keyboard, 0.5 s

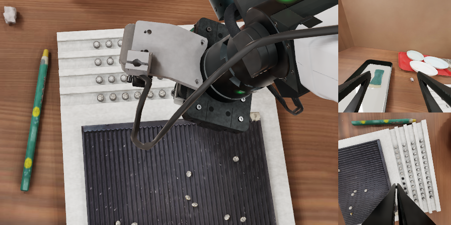R 66 669 249, -34 94 7, 14 -2 99, 5. L -254 552 242, -3 9 100, 99 -11 4, 95. Camera 730, 7 94 33, 100 -7 0

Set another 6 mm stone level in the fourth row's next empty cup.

R> d2 f14 w21 j6 x3
